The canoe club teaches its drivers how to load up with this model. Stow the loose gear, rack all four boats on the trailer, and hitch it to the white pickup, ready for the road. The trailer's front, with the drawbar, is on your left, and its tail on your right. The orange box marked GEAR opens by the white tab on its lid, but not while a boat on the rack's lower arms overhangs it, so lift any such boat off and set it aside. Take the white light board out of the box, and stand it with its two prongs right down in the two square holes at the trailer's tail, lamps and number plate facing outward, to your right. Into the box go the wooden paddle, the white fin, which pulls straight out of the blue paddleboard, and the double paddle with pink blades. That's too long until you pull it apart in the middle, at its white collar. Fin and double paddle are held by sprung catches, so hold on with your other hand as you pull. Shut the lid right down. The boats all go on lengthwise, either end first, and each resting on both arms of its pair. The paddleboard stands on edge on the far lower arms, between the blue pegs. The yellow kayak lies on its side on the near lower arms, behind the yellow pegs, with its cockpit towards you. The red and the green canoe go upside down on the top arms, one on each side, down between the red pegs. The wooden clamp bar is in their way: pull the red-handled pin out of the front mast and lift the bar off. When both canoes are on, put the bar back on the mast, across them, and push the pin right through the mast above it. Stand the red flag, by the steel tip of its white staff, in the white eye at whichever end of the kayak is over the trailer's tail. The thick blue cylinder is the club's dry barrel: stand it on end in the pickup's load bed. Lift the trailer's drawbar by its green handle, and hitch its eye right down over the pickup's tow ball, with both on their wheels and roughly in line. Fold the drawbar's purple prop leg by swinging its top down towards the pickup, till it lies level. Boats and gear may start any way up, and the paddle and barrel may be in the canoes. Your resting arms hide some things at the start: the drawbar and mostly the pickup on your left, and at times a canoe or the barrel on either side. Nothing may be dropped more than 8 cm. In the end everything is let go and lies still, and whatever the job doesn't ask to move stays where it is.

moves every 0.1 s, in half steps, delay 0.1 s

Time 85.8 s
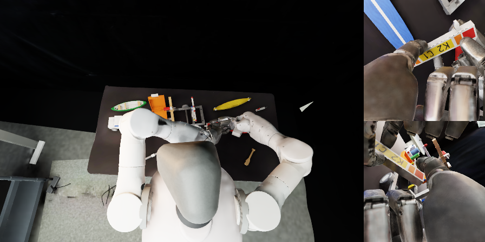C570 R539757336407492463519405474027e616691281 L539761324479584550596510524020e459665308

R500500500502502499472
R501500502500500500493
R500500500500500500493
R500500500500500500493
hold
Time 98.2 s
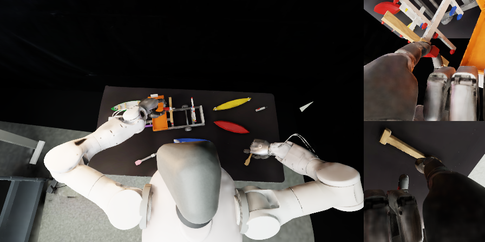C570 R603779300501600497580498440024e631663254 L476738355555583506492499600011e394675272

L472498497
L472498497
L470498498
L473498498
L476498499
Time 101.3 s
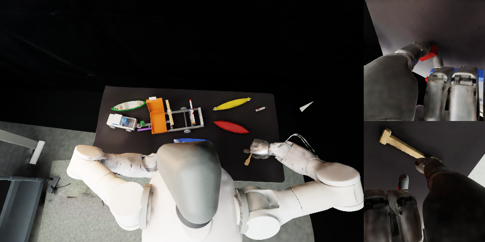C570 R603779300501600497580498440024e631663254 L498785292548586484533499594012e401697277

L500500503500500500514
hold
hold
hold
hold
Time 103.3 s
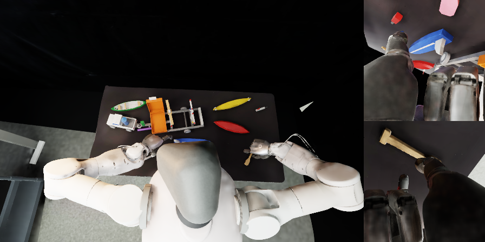C570 R603779300501600497580498440024e631663254 L476768311544590497522493597081e389682259

L405476567508492514500
L404478563507494515500
L403480564506494518500
L401482562505496519500
L401484558503498520500
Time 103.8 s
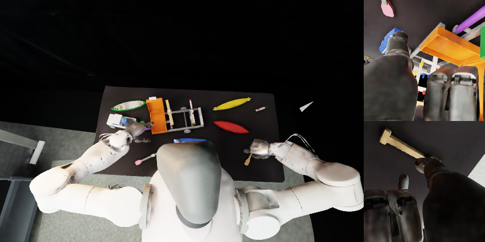C570 R603779300501600497580498440024e631663254 L450762329530595505517489598081e386677250

L400490554501498527500
L397496550499498531500
L395500547496498531500
L395502544494498535500
L406502539493498533500
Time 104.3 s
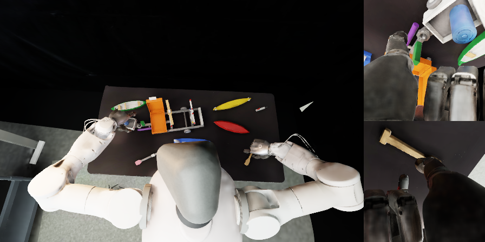C570 R603779300501600497580498440024e631663254 L421761343503600504517495598081e386676251

L412502534495496529500
L439502523496498521500
L463502514497500512500
L482502506498500507500
hold
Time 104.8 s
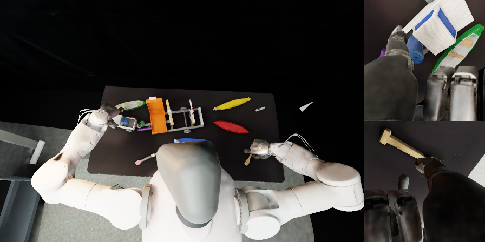C570 R603779300501600497580498440024e631663254 L404762350482598500515502599081e388676256

hold
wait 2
L498512501
L496524501
L493532501
L494536502
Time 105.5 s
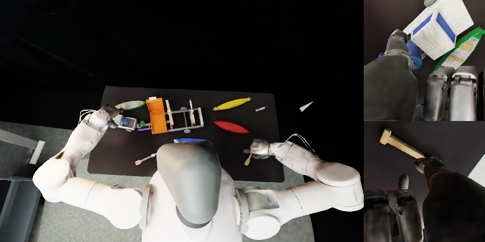C570 R603779300501600497580498440024e631663254 L403765350482598500515503599081e388676258

L496532501
L496528501
L497516500502500499468
L500504500502500499468
L500500500500498500490
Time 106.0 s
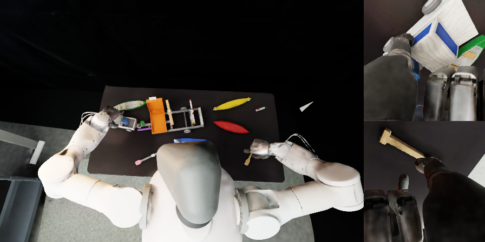C570 R603779300501600497580498440024e631663254 L401771350482598500516502599063e389678261

L500500500500498500492
L500500500500500500492
L500500500500500500492
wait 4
L498500491500492500490
L498500484500486500490
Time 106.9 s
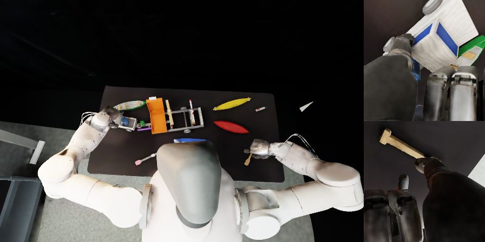C570 R603779300501600497580498440024e631663254 L401771350482598500514502599062e389678260

L497498477500480500490
L497498470500474500490
L497498474500478500490
L498500478500482500490
L500500480500482500490
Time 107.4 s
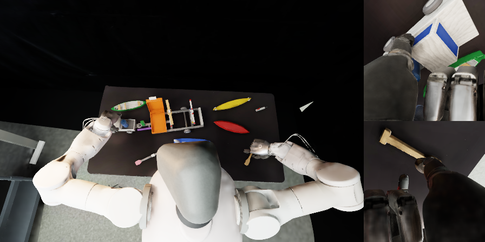C570 R603779300501600497580498440024e631663254 L401771344482598497495502600062e387677255

L502500480500482500490
L501502482500486500490
L500502484500488500490
L500500490498492501530
L499500496497498500530
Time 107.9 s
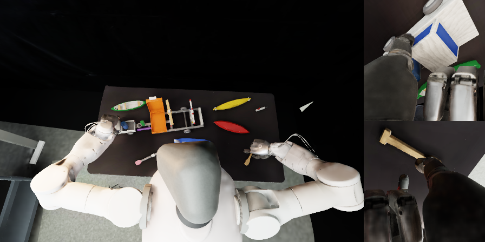C570 R603779300501600497580498440024e631663254 L401771339483598495481502598066e387677252

L500500500499500498515
hold
hold
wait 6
R499510493 L500490500
R500520484 L500480500
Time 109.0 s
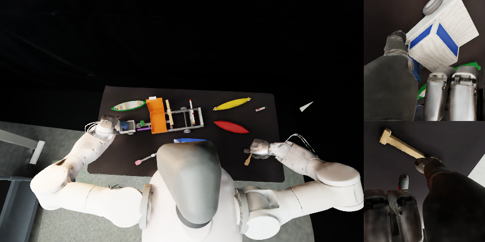C570 R603779300501600497580497440024e631664254 L401771339483598494480503598086e386677251

R501526482 L499468498
R500528480498502501500e499512511 L499458498501500502500
R500526480e498510514 L499464498
R502522483 L500476500
R501512492 L500488500
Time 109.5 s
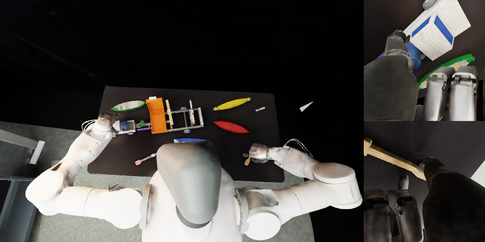C570 R603786295500600496579497439024e631667255 L401763339483598494480503598086e386676247

hold
R500500500500500500477
R500500500500500500477
hold
hold
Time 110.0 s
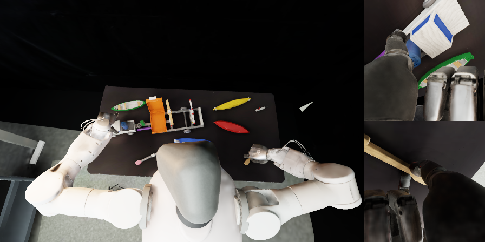C570 R603787294500600496579497439007e632667255 L401762339483598494480503598086e386676246

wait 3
R500486510
R499470521
R499464524
R499466521
R500482513
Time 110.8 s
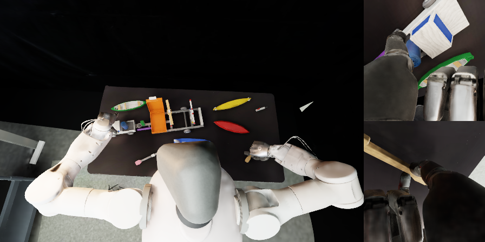C570 R603781298500600496579498439007e631664256 L401762339483598494480503598086e386676246

R500496503
hold
hold
R484500502497508502496 L517496499503506498460
R468500505495516507496 L533490497505512493460
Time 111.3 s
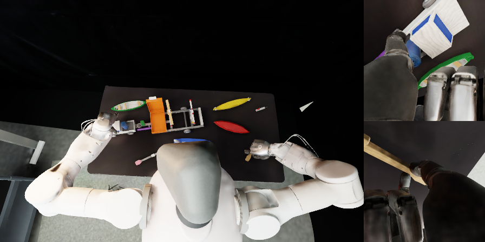C570 R602779299499600496579498438007e630663256 L402761339483598495481502598074e386676246

R439500510491530512496 L563480493509524485464
R414498514487542516496 L589472491512534480480
R401494514480548520496e499514511 L604466487514538479494
R396490516477552523496e498516517 L611462486515542478500
R397484518473550521496 L613462485515546478500
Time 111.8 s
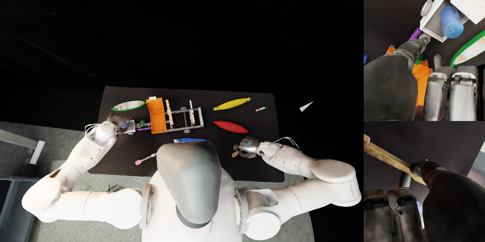C570 R581778303481597486551498414007e630666258 L424754336500600507510493599024e385676241

R398480519470550521496 L613462482515546480500
R402474518469548522496 L613460482516548482500
R407470517466544524496 L613460482516548482500
R414466520464542526496 L614458479516550482500
R419464520461540525496 L614458477518552481500
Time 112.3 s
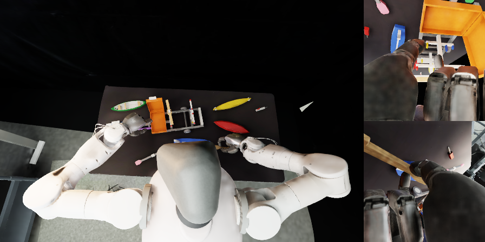C570 R555771309451584474510476403007e628670264 L456743331524596517550473583024e386676245

R425460524461536528496 L614458477519550482500
R430458522461534531496 L614456477518550484500
R439456523458530533496 L613456475518552484500
R445454523458528533496 L611456473520552484500
R453452521457524536496 L613454472522550485500
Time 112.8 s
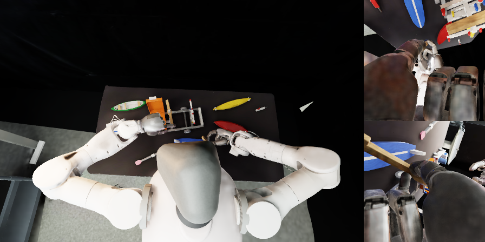C570 R536759316421553469492440420007e625673270 L487731324547587515575451544024e390676261

R459452522458522541496 L614454474522550485500
R466454522459520542496 L604458474519546488500
R472454519461516544496 L595460476518542491500
R478454517462514545496 L569470484515530493500
R482456516463512547496 L543482489509518495500
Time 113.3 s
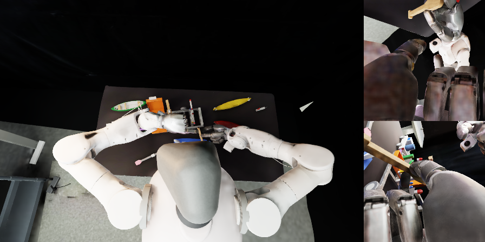C570 R526746322404504474509413451007e624678273 L514720317561579507579438500024e401675282

R488458517466512550496 L519492495503508498500
R491458515467510552496 L504498499
R494462512467508552496
R496464511470506552496 Le505484503
R499466508472506555496 Le505482503
